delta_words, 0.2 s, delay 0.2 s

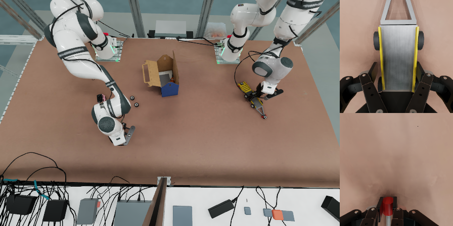R -326 915 154, -13 99 5, -37 -1 -93, 20. L 645 915 424, 7 99 -16, -92 0 -39, 75. Camera 932, 1 95 32, 100 -1 0

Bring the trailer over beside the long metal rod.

R away 3 tipaway 0 close 20 L left 2 near 1 tipaway 0 open 1
